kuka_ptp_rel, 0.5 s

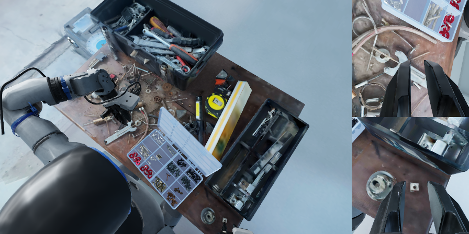R joints 42 -24 -49 -46 12 43 71, 108 -268 62, 59 28 -76, 44 -90 0, 24. L joints -58 102 -61 -22 -51 34 -69, 171 176 82, -18 -54 -82, -91 -22 35, 14. Camera 116 -68 680, 26 19 -95, 60 -80 0

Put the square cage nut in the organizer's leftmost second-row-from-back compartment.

R: PTP_REL {A1 2.30, A2 -0.47, A3 1.20, A4 0.74, A5 0.61, A6 -1.93, A7 -1.52}
R: GRIP(23.7)
L: PTP_REL {A1 0.05, A2 0.62, A3 -0.17, A4 2.42, A5 0.99, A6 -1.30, A7 -1.58}
L: GRIP(12.5)
